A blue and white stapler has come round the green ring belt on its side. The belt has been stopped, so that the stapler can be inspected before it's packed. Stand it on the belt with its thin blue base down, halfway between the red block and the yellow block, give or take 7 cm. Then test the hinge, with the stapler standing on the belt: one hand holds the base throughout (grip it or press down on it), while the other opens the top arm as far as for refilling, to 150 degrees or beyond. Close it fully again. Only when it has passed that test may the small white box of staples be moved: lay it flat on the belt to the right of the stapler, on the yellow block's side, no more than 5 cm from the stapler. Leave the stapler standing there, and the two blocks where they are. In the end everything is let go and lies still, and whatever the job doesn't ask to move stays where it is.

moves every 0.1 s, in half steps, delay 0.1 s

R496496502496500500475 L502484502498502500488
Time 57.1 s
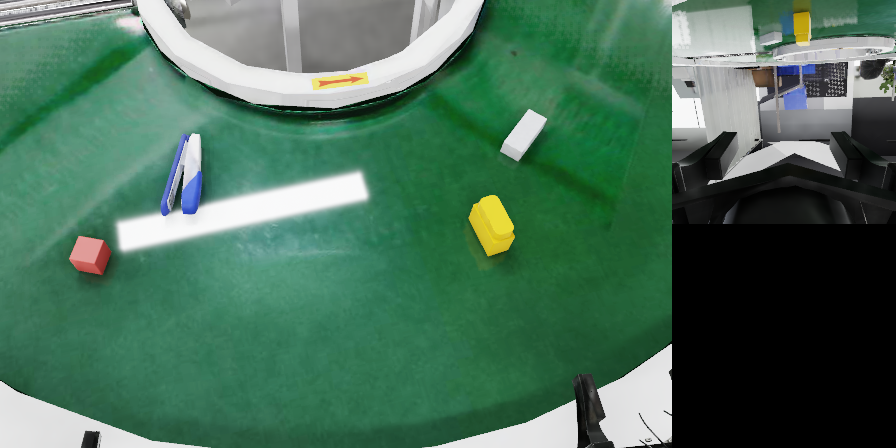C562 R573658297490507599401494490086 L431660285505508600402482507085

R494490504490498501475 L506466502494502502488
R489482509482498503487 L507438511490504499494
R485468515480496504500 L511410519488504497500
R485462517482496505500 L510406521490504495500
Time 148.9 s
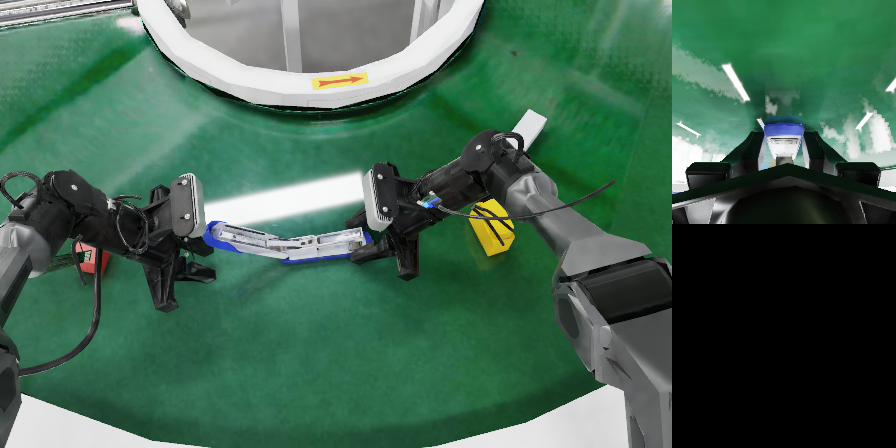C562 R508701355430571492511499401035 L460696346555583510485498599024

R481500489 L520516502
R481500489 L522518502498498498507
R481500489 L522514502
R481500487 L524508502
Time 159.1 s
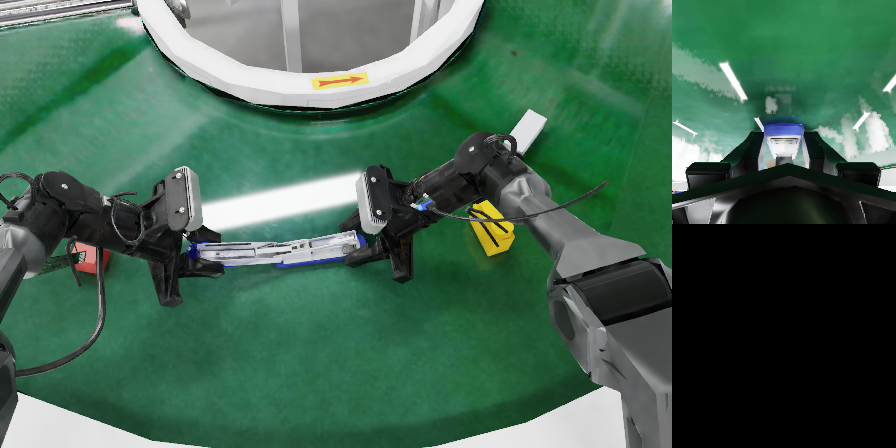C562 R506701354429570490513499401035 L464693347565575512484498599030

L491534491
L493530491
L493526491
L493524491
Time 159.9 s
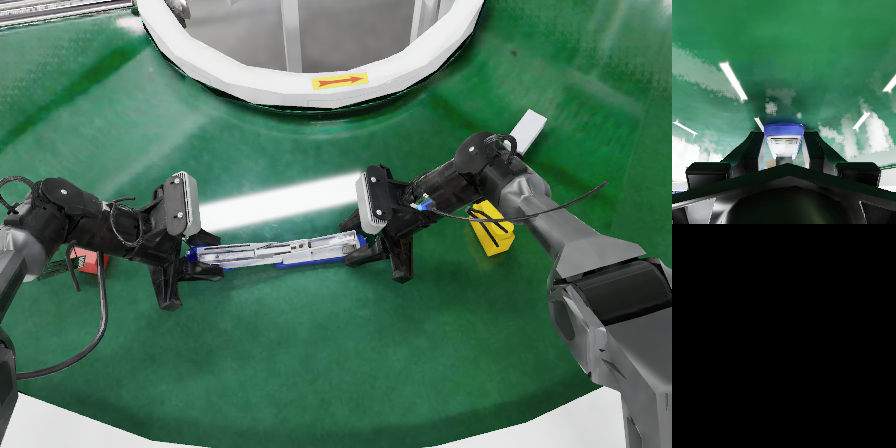C562 R506701354430570490513499401035 L463696347565575512484498599030

L495516492
L495516492
L495514492
L495514492
L495514492
L495514492
L495514492
L497514492
L497512492
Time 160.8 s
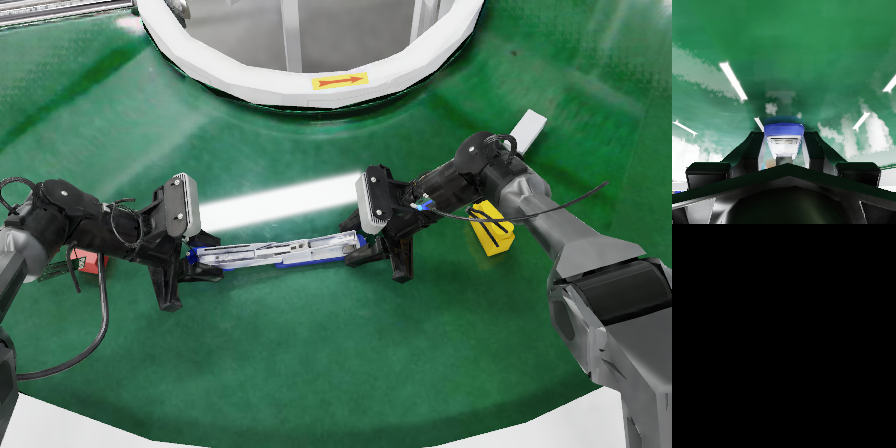C562 R506701354430570490513499401035 L463696347565575512484498599030

L496510494
L496508494
L496508494
L496506494
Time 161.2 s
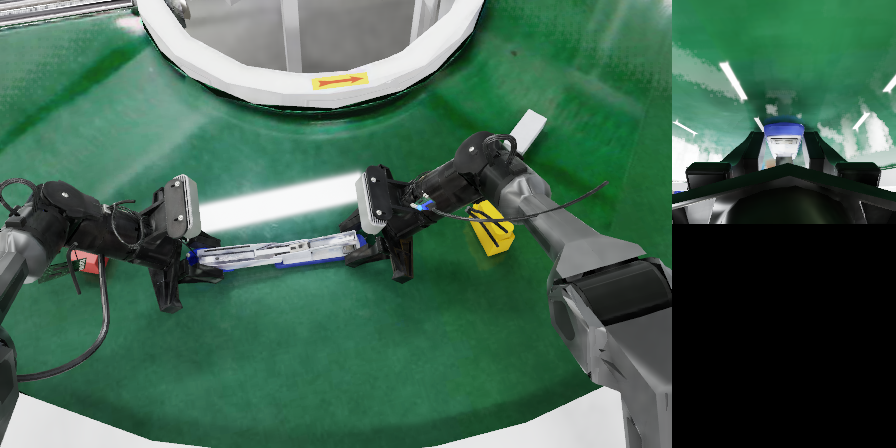C562 R506701354430570490513500401035 L463697347565575512484498599030

L496506494
L496504494
L496504494
L498504494
L498504494
L496504494
L497502492
L496502494
L498502494
L498502494
L500492494
L502482494
L511460493496500500500
L518440495496500498500
L532424496
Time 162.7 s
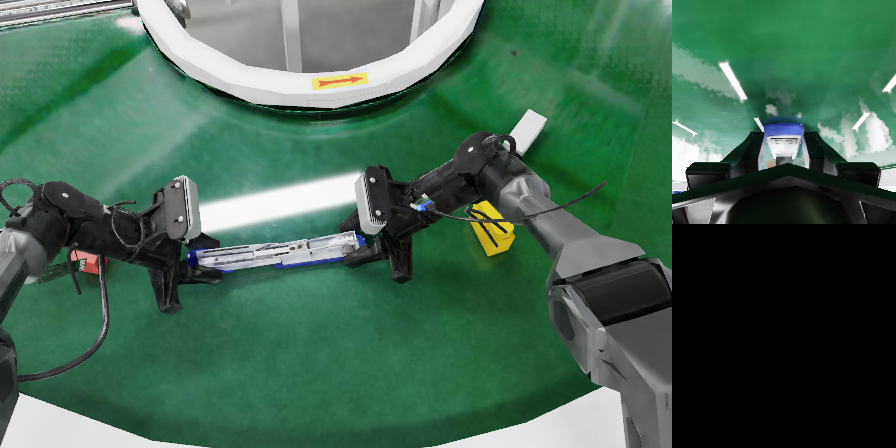C562 R506701353430570490513499401035 L462697347564576512484498599030

L544408499498502494500
R504500500 L562398503501500490500
R504500500 L578390504503500488500
L592394505503500486500
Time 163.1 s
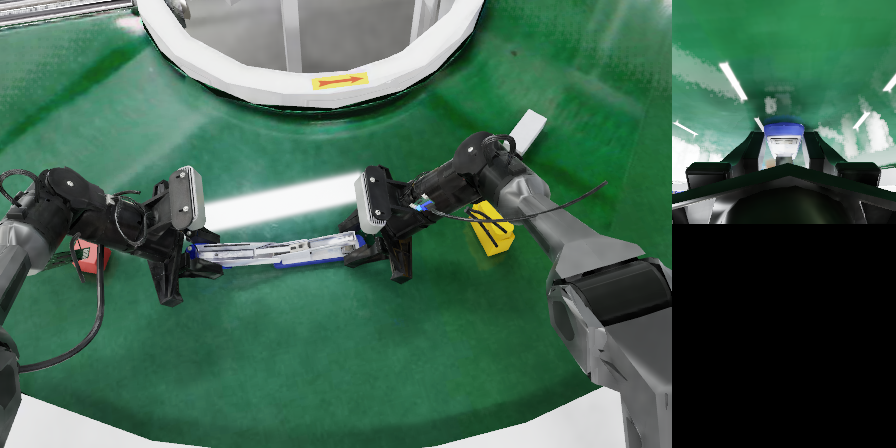C562 R506701354430570491512499401035 L464693347561578511484499599030

L602400502501502486500
R494500496 L610408502499500484500
R488500493 L620414501499500484500
R485500491 L630428502499500484500
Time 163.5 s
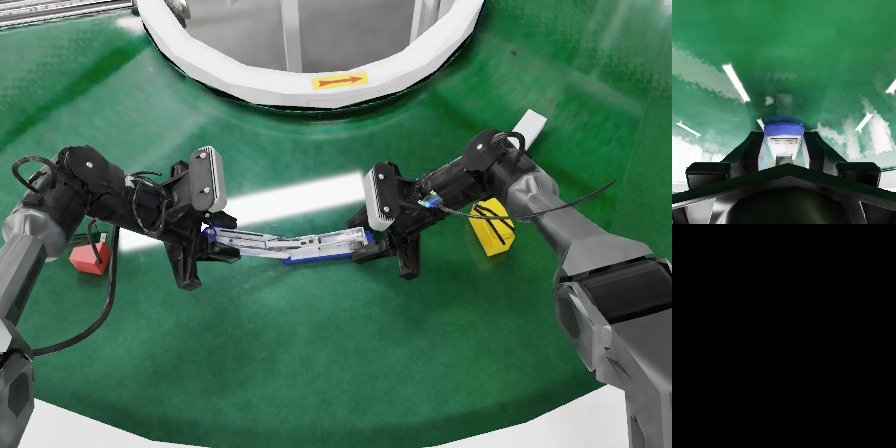C562 R509701355430571492512500401035 L469687349560579511485497599030

R481500489 L638442503499498482500
R479500486 L640462503497498482500
R477500486 L638484501495498484500
R479500486 L628508502493496485500
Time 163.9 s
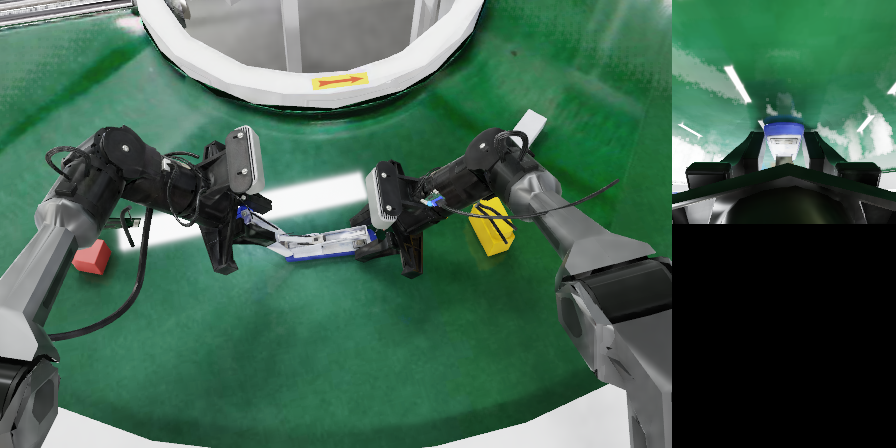C562 R510701356430571493511500401035 L483678352563577513487494599030

R479500486 L616530501493494489500
R479500486 L600550500491494491500
R481500489 L586564499490494495500
R481500489 L564566497488494497500
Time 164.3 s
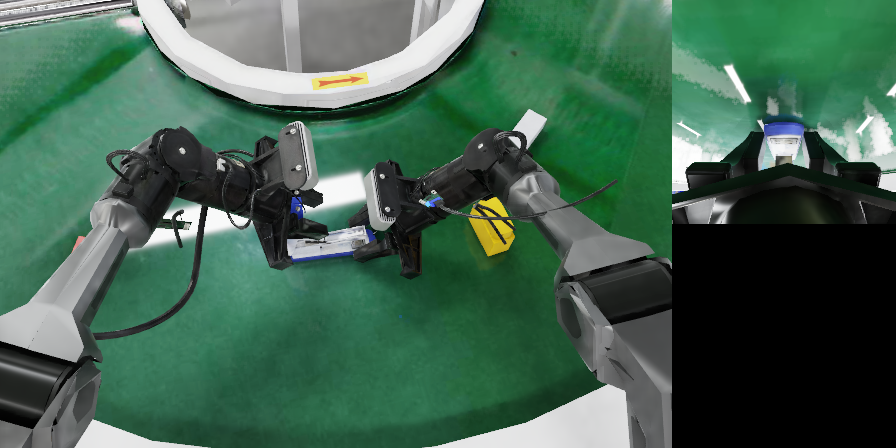C562 R509701355430571493512502401035 L499679353567573515487492599030

R485502489496498504490 L544564497488494499500
R492502493494500504490 L500500500500500500500
L500500500
hold
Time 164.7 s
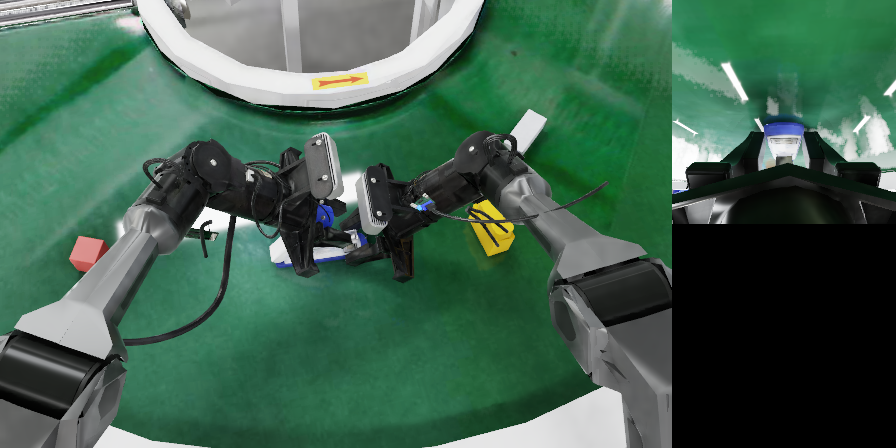C562 R506701354430571491514501401035 L504684353567573513486494599030

hold
hold
hold
hold
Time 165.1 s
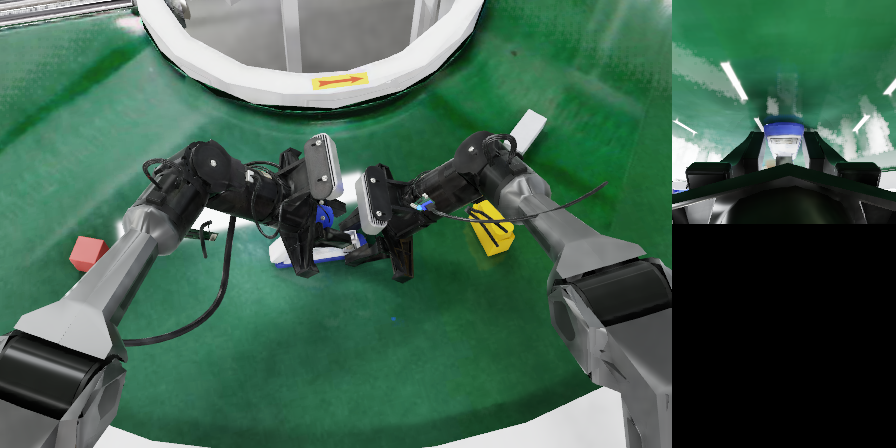C562 R506701354430571491514501401035 L504684353567573513486494599030

L500498500500500500500
hold
hold
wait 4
L498500502498500500520
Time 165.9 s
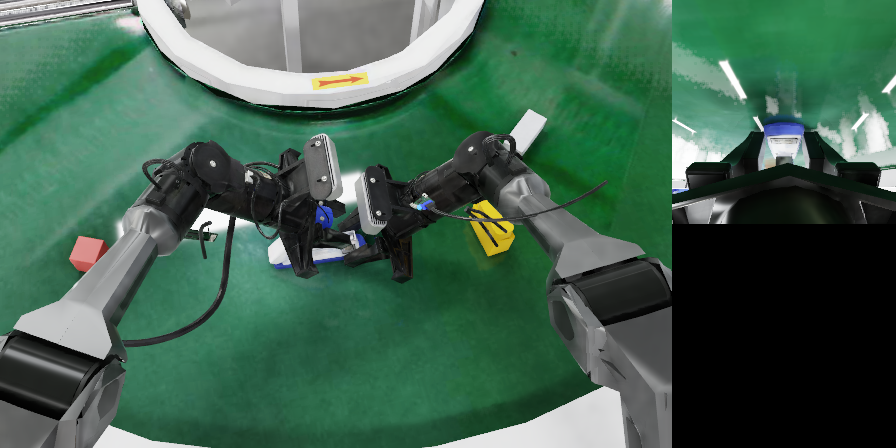C562 R506701354429570490514500401035 L504684353567573513486494599030

L494502506496500500520
L486494503496498498512
L482472501498496494500
L470452498500496494500
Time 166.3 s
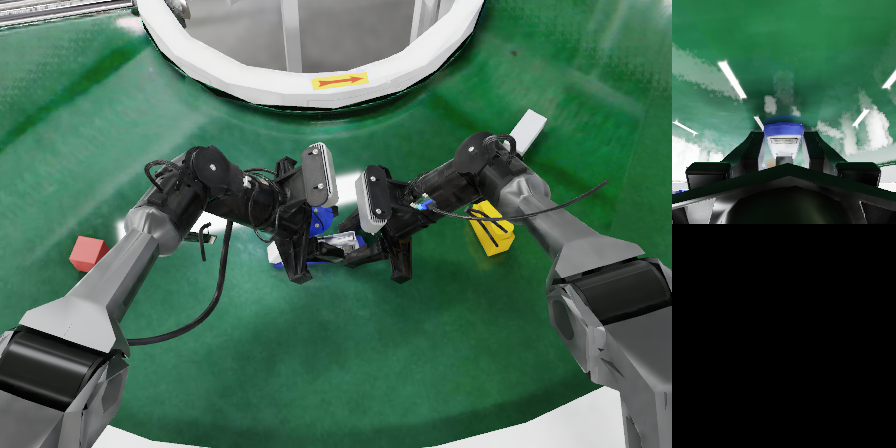C562 R506701353429569490512498401035 L501690353565575511488497599049

L459444491500496494500
L451436488500496494500
L451438488500496494500
L465446489500496494500
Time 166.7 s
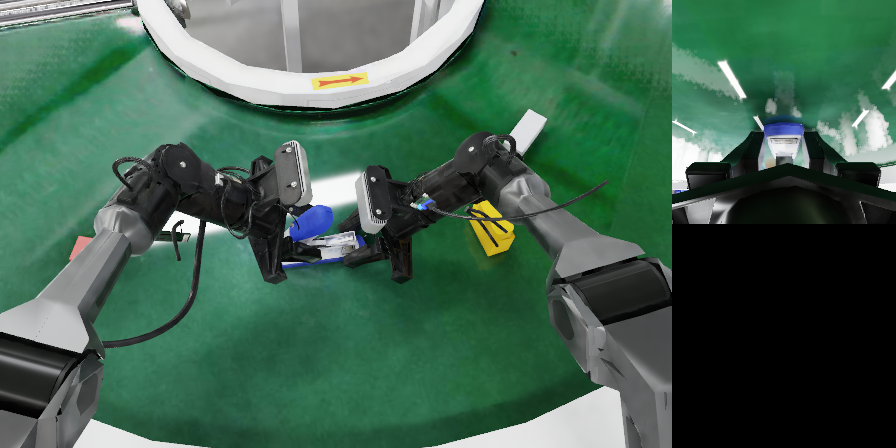C562 R506701353429569490513499401035 L493687351565576511487497599049

L473452490498496494500
L479456490498496494500
L481458490498498494500
L485460491500498494500
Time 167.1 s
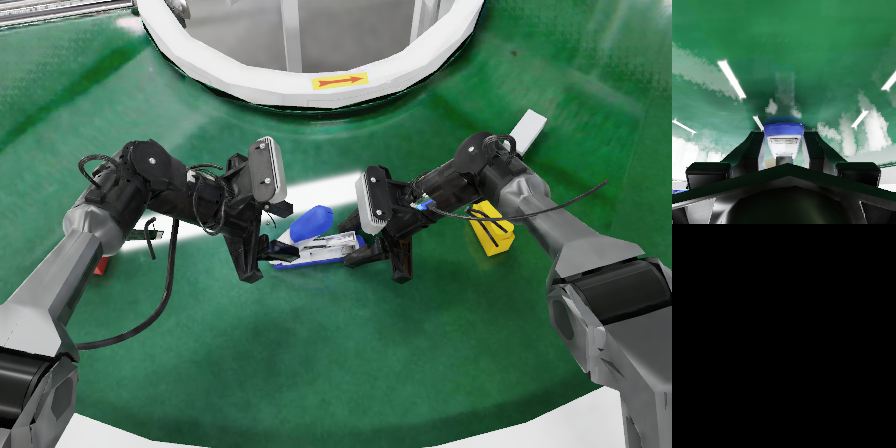C562 R506701353429570490513499401035 L487684350565576511485498599049

L488462493500498494500
L494466494500498494500
L496466494498498494500
L494466494498498494500
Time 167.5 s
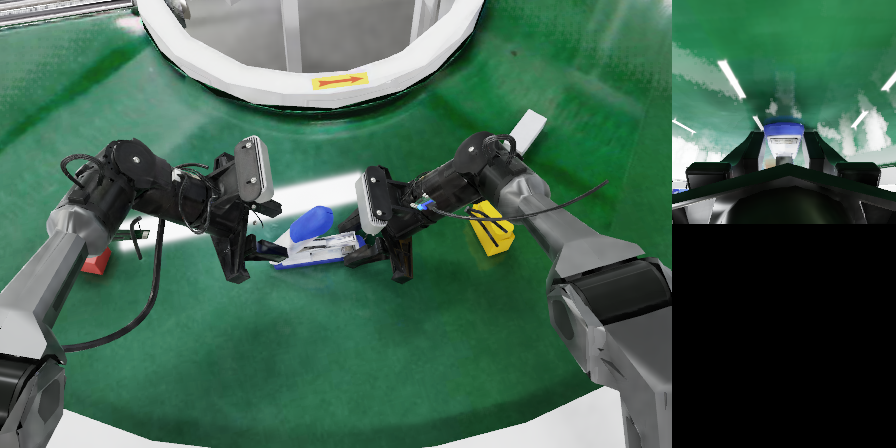C562 R506701353429570490514499401035 L484682350564576511485498599049

L492464493498498494500
L494466494500498494500
L500468494500498494500
L506470496500498494500
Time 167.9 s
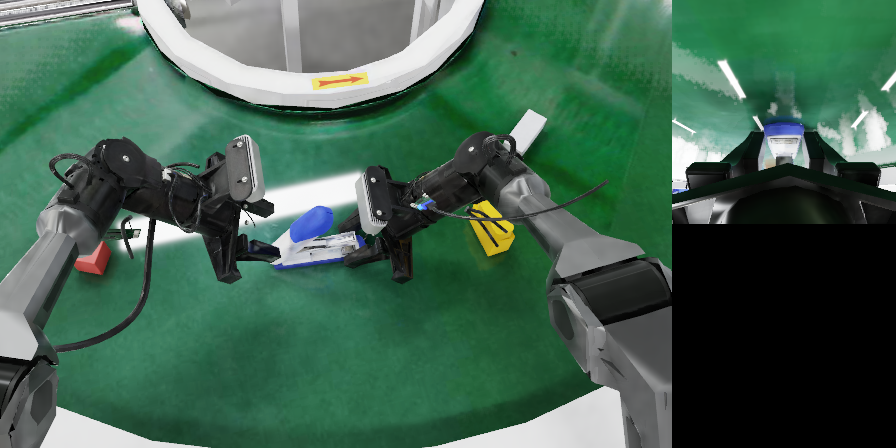C562 R506701353429570490514499401035 L482681349564576511485498599049

L508470497498498494500
L508472497498498494500
L508470497498498494500
L508470499500496494500
L508470499500496494500
L508470499500496494500
L508472501500496494500
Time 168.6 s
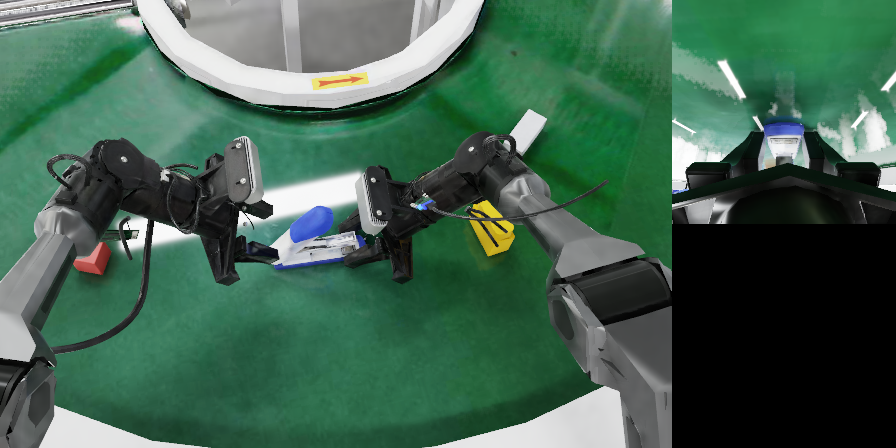C562 R506701353429570490514499401035 L482681349564576511485498599049

L510472501498496494500
L508476501498498494500
L508478501498498494500
L508478501
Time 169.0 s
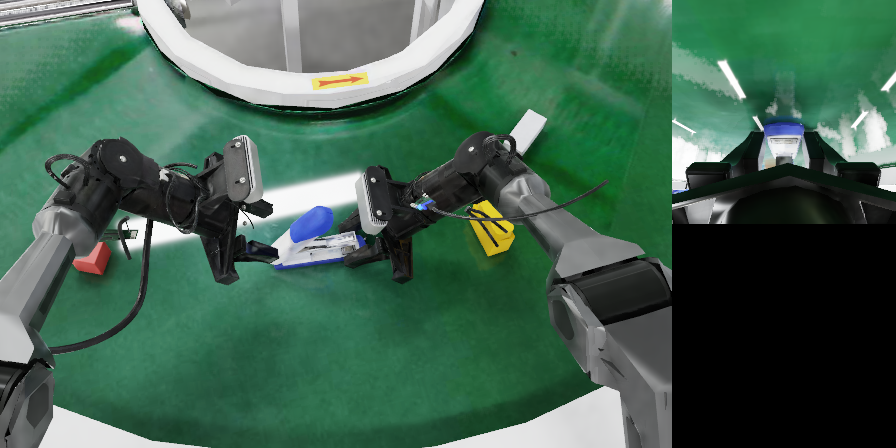C562 R506701353429570490514499401035 L482680348565576511485498599049

L508478503
L508478503
L508478503
L508478503
L508478503
L508482503
L506486502
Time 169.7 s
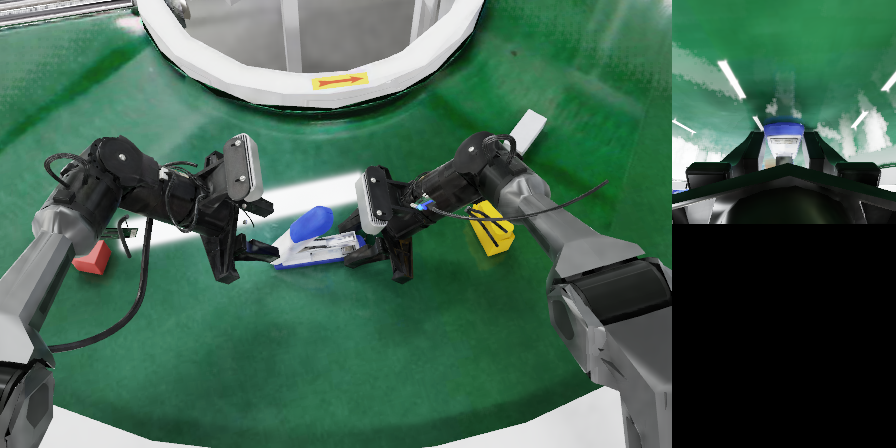C562 R506701353429570490514499401035 L482679348565575511485499599049

L504490500
L502492500
L502492500
L502492500
L502492500
L502492500
L502494500
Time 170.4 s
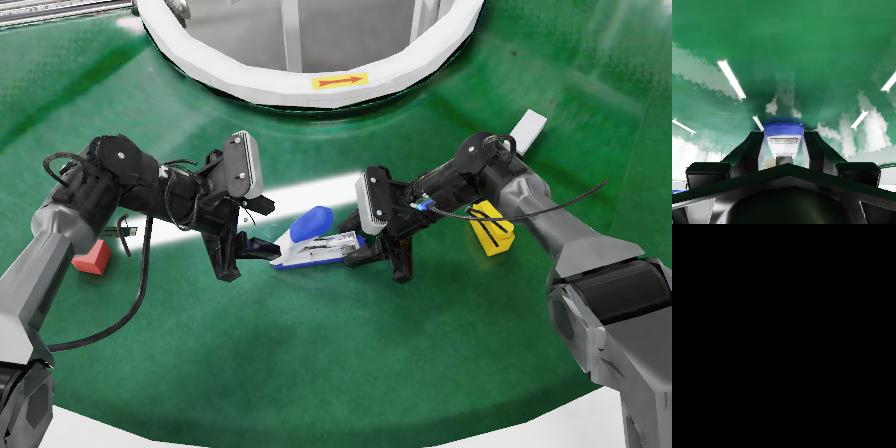C562 R506701353429570490514499401035 L483679349566574511485499599049

hold
hold
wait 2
L500500502500500500495
L500500502500500500495
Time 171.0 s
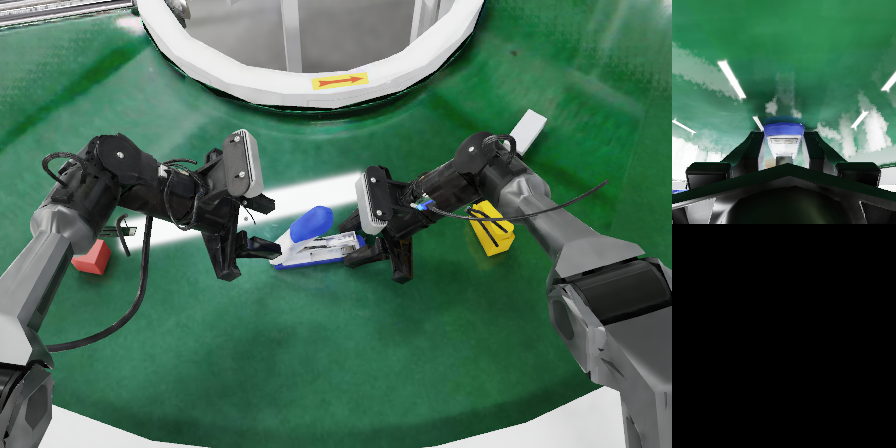C562 R506701353429570490514499401035 L483678349566574511485499599048

L500500500500500500490
L500502500500500500490
L500502500500500500490
L500502500500500500490
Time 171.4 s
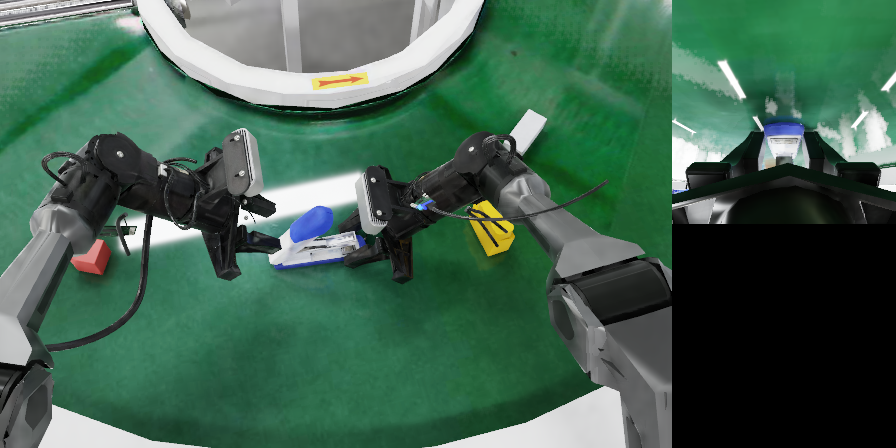C562 R506701353429570490514499401035 L483678349566574511485499599035

L500502500500500500490
L500502500500500502490
L500502500500500502490
L500502500500500500490
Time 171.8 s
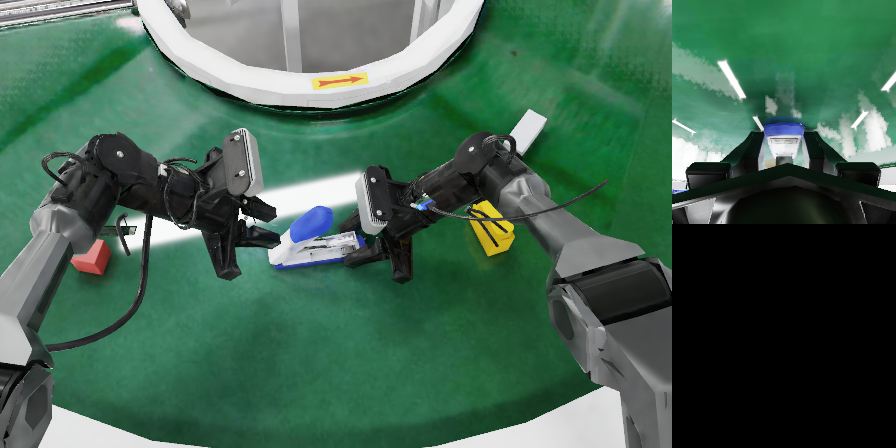C562 R506701353429570490514499401035 L483678349566574511484499599021

L500502500500500500491
L500502500500500502492
hold
hold
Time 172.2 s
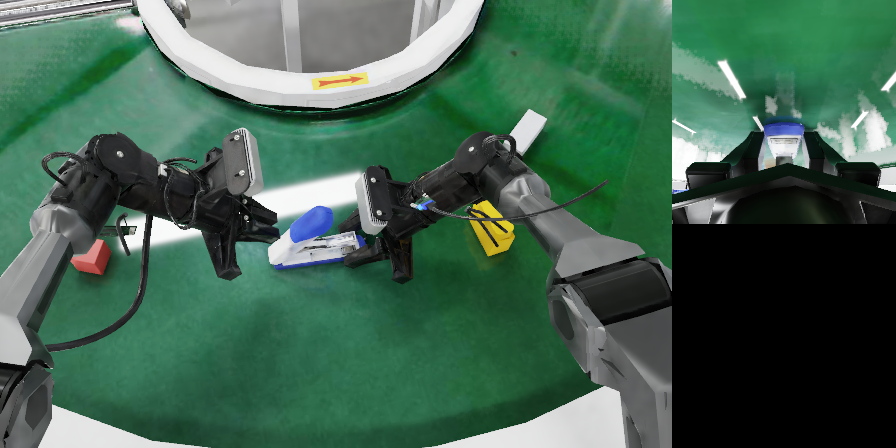C562 R506701353429570490514499401035 L483678349566574511484499599007

hold
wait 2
L506502500
L512502501
L528504504
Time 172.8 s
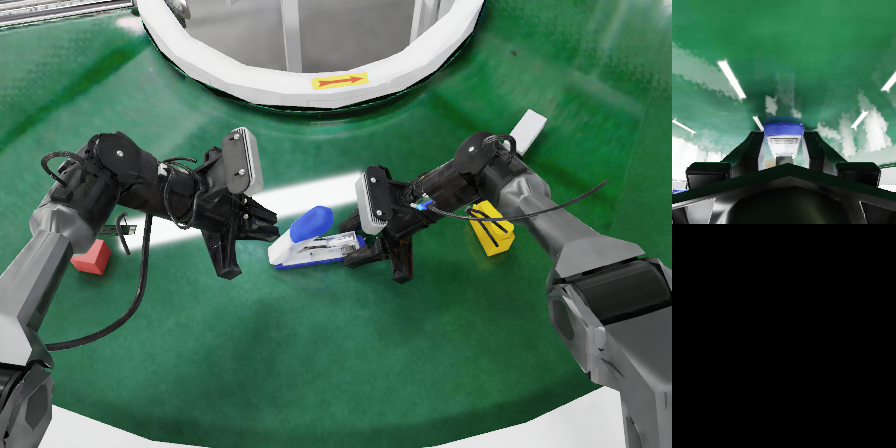C562 R506701353429570490514499401035 L483677349566574512484499599005

L544506505
L556514508
L557524510
L555530514502498500500
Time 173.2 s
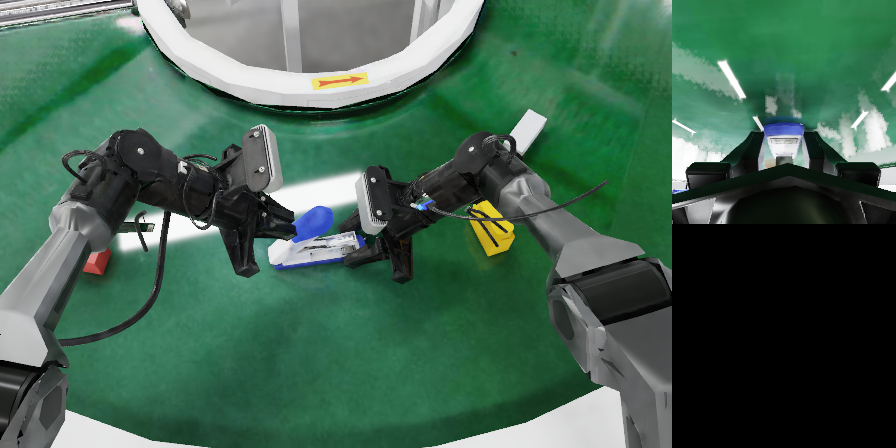C562 R506701353429570490514499401035 L489677349566574510485499599005

L551534516
L547538516
L545538513
L531528512
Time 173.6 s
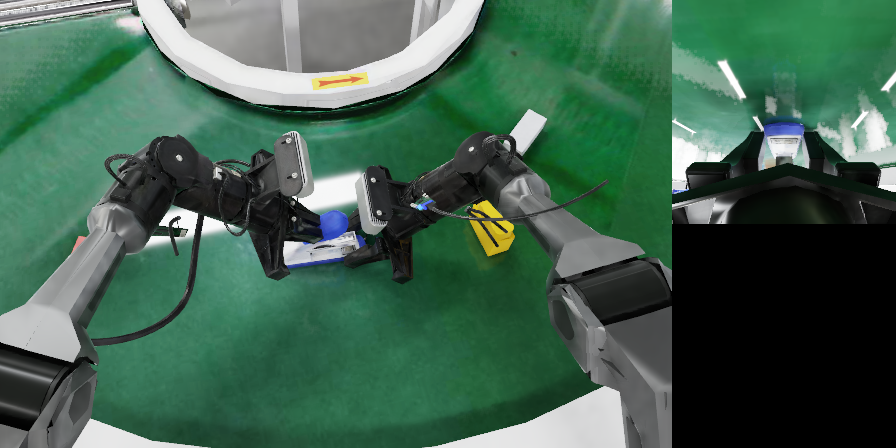C562 R506701353429570490514499401035 L496681350566574510485499599005

L527526510
L523524512
L523522512
L521520510
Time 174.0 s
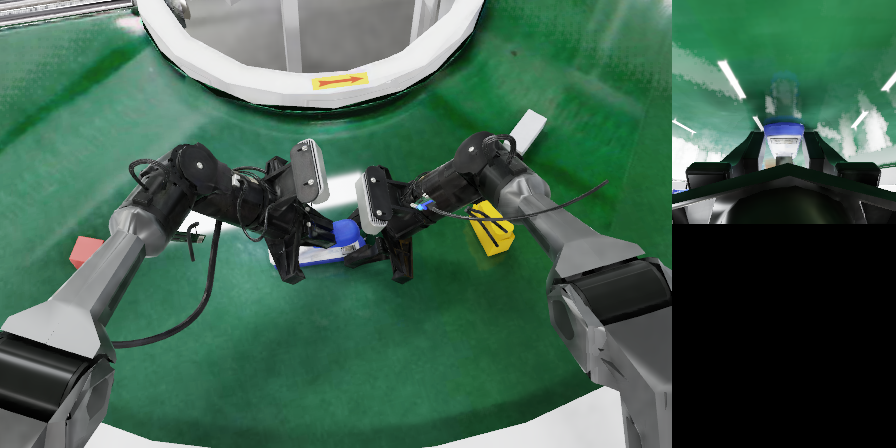C562 R506701353429570490514499401035 L500686351566575510485499599005

L517518509
L515516509
L515516509
L512512507
